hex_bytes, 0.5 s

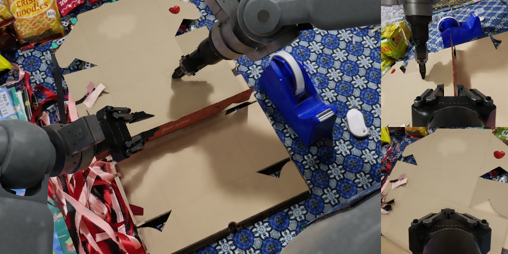R -32 925 556, -52 84 12, 67 31 68, 0. L -68 857 415, 58 64 50, 39 33 -86, 24. Camera 959, 0 90 43, 100 0 0

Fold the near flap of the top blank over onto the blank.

800800800800800800FFF6D261191751B8794B7C30
